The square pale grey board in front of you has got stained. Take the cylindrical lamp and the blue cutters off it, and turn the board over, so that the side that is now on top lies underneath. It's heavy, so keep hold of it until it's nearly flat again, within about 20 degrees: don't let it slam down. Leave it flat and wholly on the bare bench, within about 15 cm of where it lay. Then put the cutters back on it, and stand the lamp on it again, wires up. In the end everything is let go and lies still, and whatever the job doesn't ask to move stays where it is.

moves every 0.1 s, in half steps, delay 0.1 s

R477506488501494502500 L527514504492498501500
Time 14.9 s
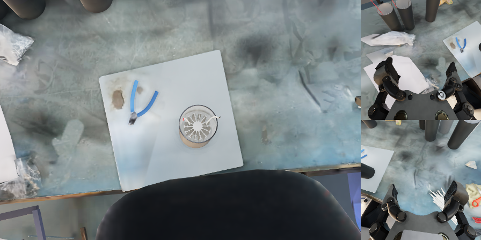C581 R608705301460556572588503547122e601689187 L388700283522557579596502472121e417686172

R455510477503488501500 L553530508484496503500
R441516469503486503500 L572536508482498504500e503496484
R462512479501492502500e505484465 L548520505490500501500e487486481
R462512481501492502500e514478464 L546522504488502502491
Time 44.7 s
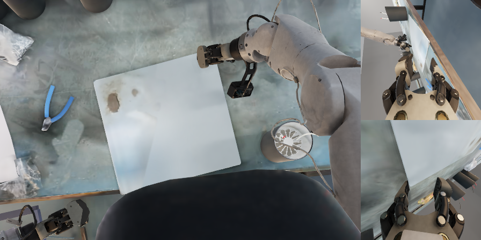C581 R518752332441581507421445475065e562639277 L441741231583536543467593485040e376639189

R475496489
R475496489
R475496489
R475496489
R475496489
R475496489
R475496489
R475496489
R475496489
R475496489
R475496489
R475496489
R471496488
R467496490
R463496491
R467496490
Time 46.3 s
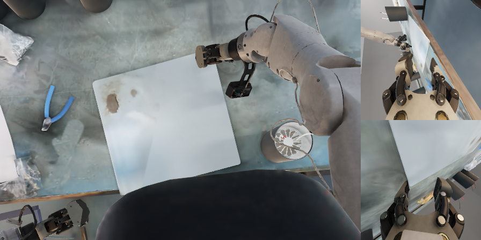C581 R517752332442581507420445475065e561639277 L441741231583536543467593485040e376639189

R471496488499496504500
R500500500500500500500
R500500500
hold
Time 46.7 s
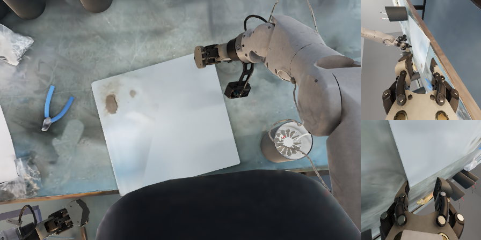C581 R517753332442581508420445475064e561639277 L441741231583536543467593485040e376639189

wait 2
R492498496501498502500
R486498496
R484498495
R479496494499498503500
R475496493497496505500
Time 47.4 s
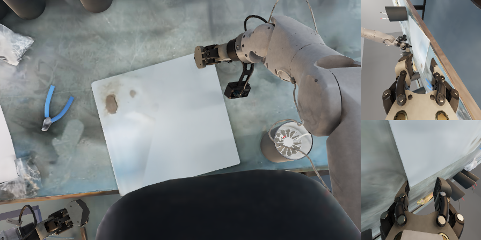C581 R516753332442581507420445475064e560639277 L441741231583536543467593485040e376639189

R470496491498496507500
R472496490500496506500
R476496491
R476496491
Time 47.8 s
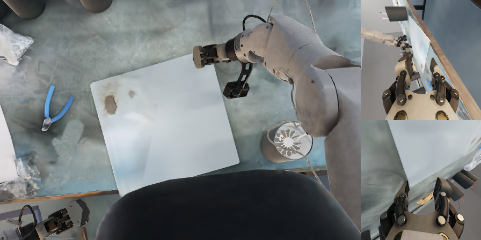C581 R515752331441581507421445475065e559639277 L441741231583536543467593485040e376639189

R479496492
R479496492
R479496492
R479496492
R479496492
R479496492
R479496492
R479496492
R479496492
R479496492
R479496492
R474496492
R469496489
R465496490
R472496490
R474496492
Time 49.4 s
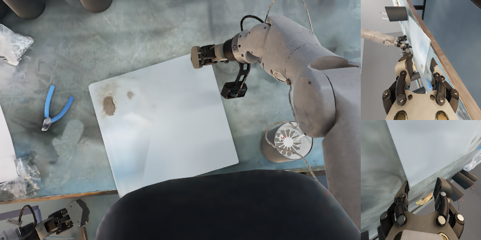C581 R514752331441581507421445475065e559639277 L441741231583536543467593485040e376639189

R474496492
R474496492
R474496492
R474496492
R474496492
R474496492
R474496492
R474496492
R474496492
R474496492
R474496492
R485494494 L521516501
R494494496 L544534500501496497500
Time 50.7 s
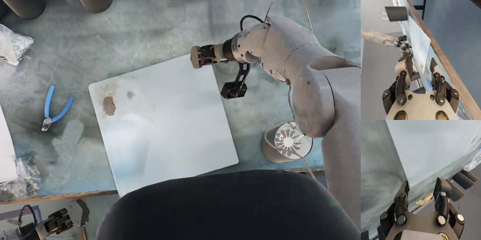C581 R514752331441580507421444475065e559638277 L443743231582537544467593485040e377642189

R516476497 L563540500502494493500
R538458500 L565542498500496494500
R557450507496506501500 L551536502
R563450507491510505500 L540530506501498496500
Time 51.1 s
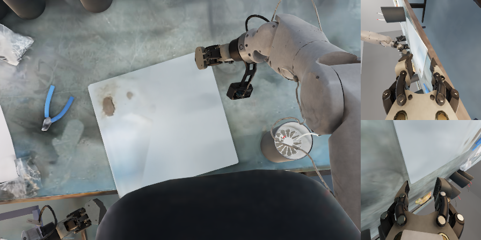C581 R520747330440580505422442476064e563634278 L453750231582534546469594485040e380650189

R558454504490512508500 L530524509
R561462506486518509500 L530524515
R563468500481524513500 L530524522e519536494
R570474502477528514500 L530518522e516530493
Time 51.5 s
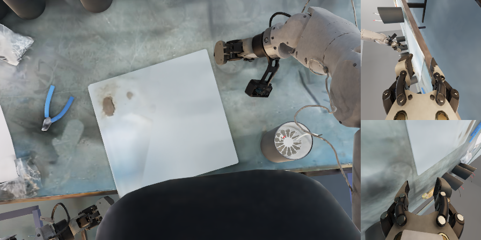C581 R532740328435576503424436493064e572628278 L458755234582534546470594485040e383656189

R570474502477528514500 L529510518
R571472504480528515500 L530506513
R570472502478528516500 L530504515
R572474502477528514500 L533502517
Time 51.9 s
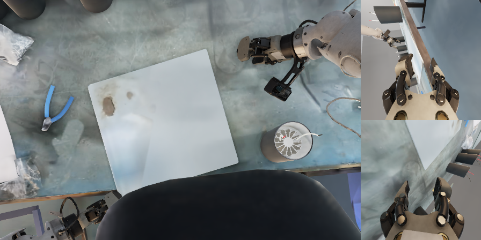C581 R547735326428569502433429523064e587628275 L462757237582534546470594485040e385660188

R573474504479528513500 L532502515
R572474502479528513500 L522500510
R572472502477528514500 L515498506
R572472502477526514500 L509498503502500499460
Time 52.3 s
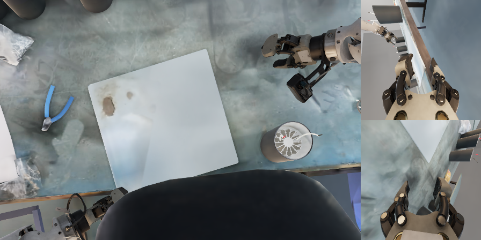C581 R559731325423563504445430545064e596629272 L465758238582534546470594485040e386662189

R573476504479526513500 L509498501501500497460
R571478498479528513505 L509498501499500498474
R570478494479528513505 L511496501499500498491
R565480487479526513506 L511496501501500497491
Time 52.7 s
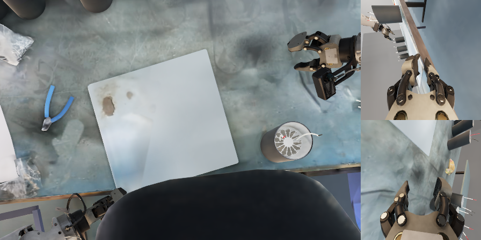C581 R572727323418557509462435566068e605630268 L465758238582534547470594485010e385662189

R564480483479526513500 L509496503501500497491
R551484481480524511505 L508466504496500493491
R540488481484520509500 L508436506490500489491
R532488481488516508500e533494472 L503422510489500487492
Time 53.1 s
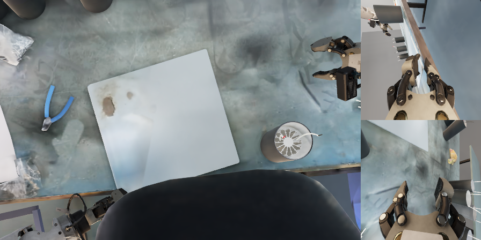C581 R582724318415552514480445581073e612630262 L465751238583533545474594479009e383657189

R527492487491512505500e528496476 L501440510492500490492
R520490489494510506506 L502450512493500492493
R513492487495508504506 L504454511493498492493
R513494487495508504500 L504456511496498493493
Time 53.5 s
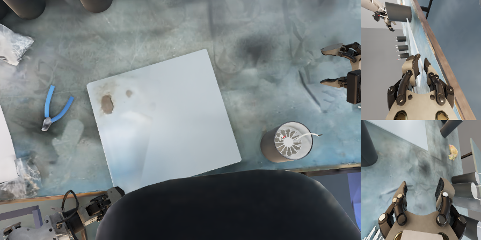C581 R585723314415550517487449585078e616629259 L465743239584532543479594473008e380651190

R513494489495508504500 L504462511496500493493
R512494492497506503500 L502468512498500494494
R508494493498506501500 L503474510499500496494
R507496496498504501500 L503478510499500496494
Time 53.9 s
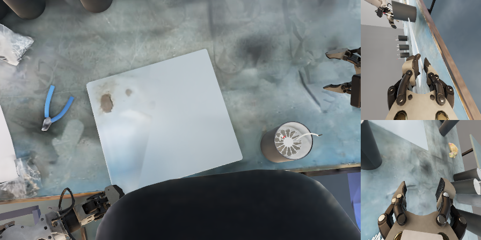C581 R587722312415549519492452587078e618628257 L465737240585531543482593469007e378647190

R508496498499504503500 L503480510499500496494
R508496498e513502487 L502480508
R507498496498504501500e514502485 L502478508501500496494
R506494500 L502480508500500494494e499494492
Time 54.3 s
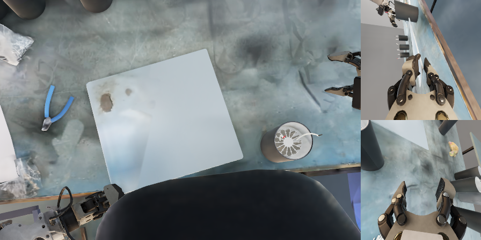C581 R588722310415548520494453588078e620628256 L465735241586530542483593468007e378645190

R505494503 L504484507
R503496503 L504490505
L506492504
L506492504
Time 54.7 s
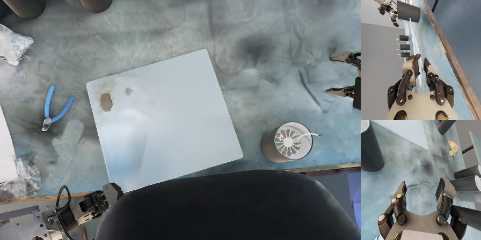C581 R588722311415548520494453588078e621627254 L465734241586529542484593468007e378644189

L506492504
L504492505
L504494505
L503494503
L503494503
L503494503
L503494503
L503494503
L503494503
L501496504
L501496504
L501498504
L501498504
L501498504
L501498504
L501498504
L501498504
L501498504
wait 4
R502500480493506504507 L499470511492498494495
R504502461487512506507 L496442520484496488495
R507502449486514509505 L492430526484498488495
R503498465492510507500 L490454516489498493495
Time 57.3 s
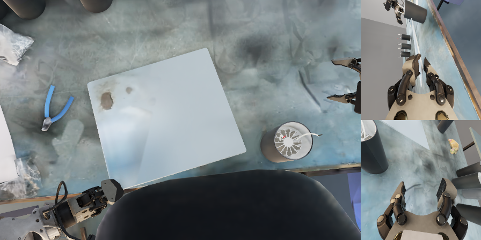C581 R589722304414547522501459591084e624626251 L465724244587526541492591459006e377639190

R504498467491510505507 L492454520489498493495
R503498459487512506507 L489446525482498489495
R505500450486514509505e531494452 L488438529482498489496
R503498465492510507500e525498460 L492458520487498494496
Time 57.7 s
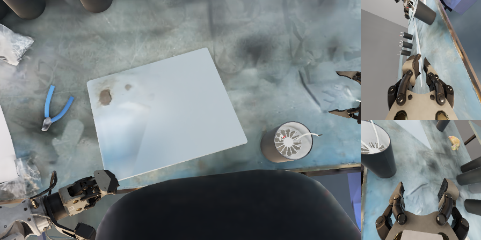C581 R590722296415545526511467594091e628624244 L464712250588523541502586449005e375631191

R502496466492510507508 L490458522487498494496
R500498456487512506508 L488450529482498491496
R501502445486514509505 L486442536480498492496
R500498462492510507500 L491460524486498496496
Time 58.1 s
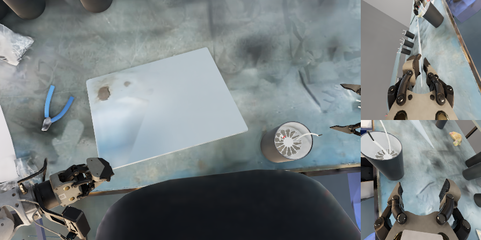C581 R590722288415544529519474595098e632622237 L463703256589522541508579439005e375625191

R500500462492510507508 L490462526488498495496
R500500454490512508508 L488458533481498494497
R500502441485514507505 L486450542479498492497
R498500461491510505500 L490464528486498496497
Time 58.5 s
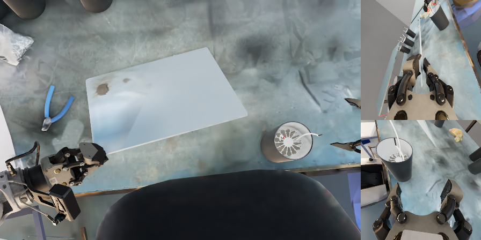C581 R591723277416543533528482594105e634621232 L461693265589522541515570430005e375621191

R498500461491508505508e504492486 L491464530486498496497
R499500452488512508508 L490460539479496494497
R498502442486514509506 L487454551479496494497
R499500458491510505500 L488468535486498496497
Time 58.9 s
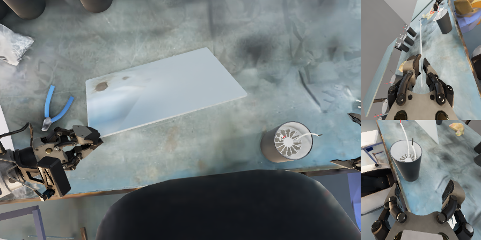C581 R590723269417541537536490593112e634619231 L460686272589523540519560422005e375620192

R498500456491510505509 L488470542485496494497
R499502446487512506508 L491464551479496492497
R500504435484514507505 L490458560479494492497
R500502460491508505500 L493476536488496495497
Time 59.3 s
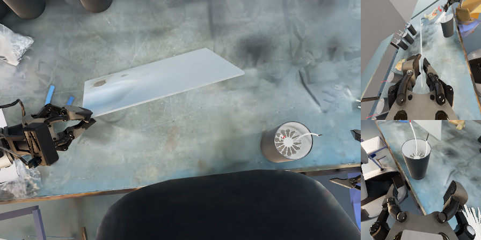C581 R590723259418541540544499590120e634618231 L458678281588525539524547415005e375623193

R498500486 L493478538485496494497
L492470553474492492497
L492470553479492492497
L492474553478490490497
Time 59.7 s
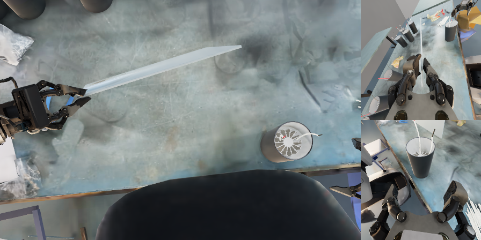C581 R590723257418541541545500590120e634618231 L457673292587528540531531410005e375629196

L493472561471484488497
L493476555470480487497
L493482542472478486497e504526511
L492490528474476485497e501508497
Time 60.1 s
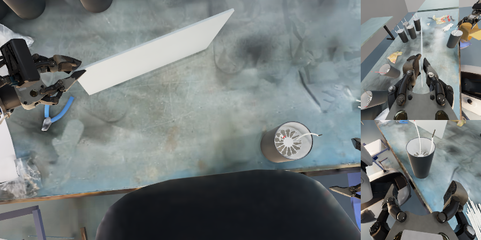C581 R590723257418541540544500590120e634618230 L455668302583529548548508412005e375633198

L494496519476474485497
Re503500491 L493504504476474485497
Re505500488 L490510495478472484497
L489516485479472486497
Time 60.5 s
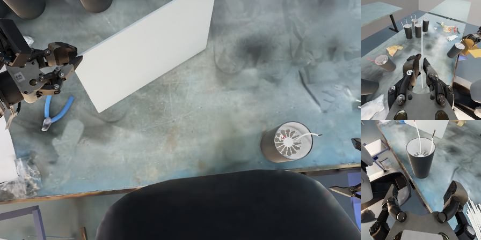C581 R590723257418541541544500590120e634618230 L454668305574528561565488425005e375629196

L489518480481472485497
L489522472482472483497
L488526468482470483497
L488530464482470483497
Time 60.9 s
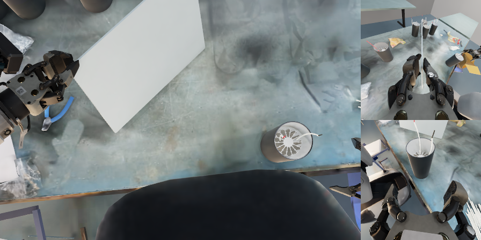C581 R590723257418541541545500590120e635618229 L452671302564527572577473442005e375621193

L489532459484472482497
L490536455484472482497
L489540453486470482497
L490544451486470482497
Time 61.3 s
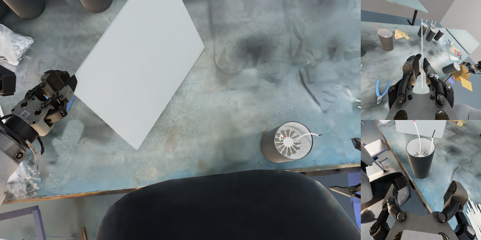C581 R590723257418541541545500590120e635618229 L449676295550526583583457464005e376614191

L490548449485470480497
L489554447484472478497
L488558445486472477497
L491562446486472475497
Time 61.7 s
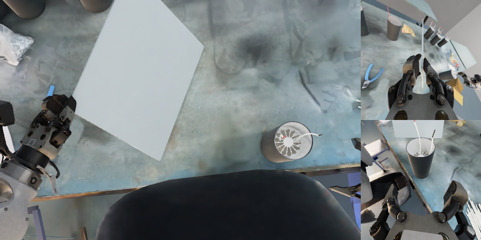C581 R590723257418541541545500590120e635618229 L446685285532527591580441489005e375616191

L495564445486472475496
L500546462491484484496
L503548463490486482496
L499556458490480476496
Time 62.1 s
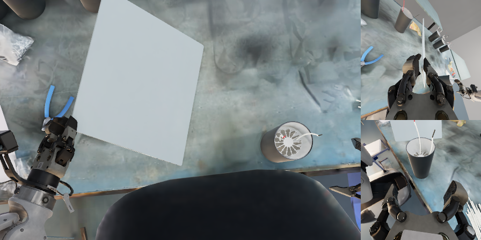C581 R590723257418541541545500590120e635618229 L444694278522529593572430505005e375624191

L500550462491484480496
L503554465492486482496
L503562463491484478496
L503558465491486480496
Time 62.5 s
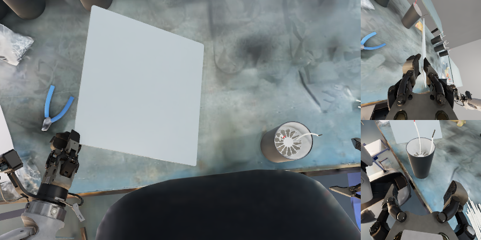C581 R590723257418541541545500590120e635618229 L443705272514531594560422517006e376634190

L505560469489488480496
L507568468490486476495
L507564470491488478495
L508566472491490478495
